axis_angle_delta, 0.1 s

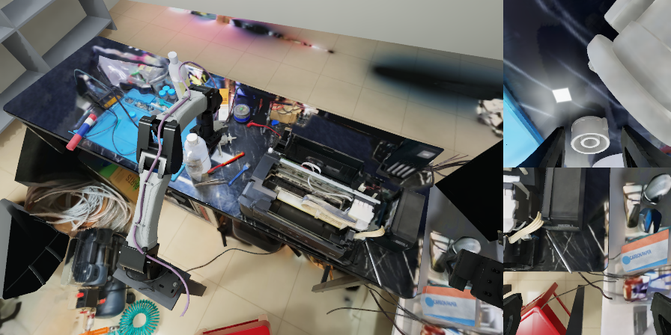R 274 -356 287, 43 0 -90, 1 -100 1, 90. L 445 385 10, -17 2 -99, -19 -98 1, 38. Camera 48 8 783, 45 21 -87, 43 -90 0

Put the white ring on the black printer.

right position: 0.0 0.0 0.0
left position: 0.4 0.1 0.1; rotation: 0.02 -0.88 0.47 1.1; gripper: 3.2
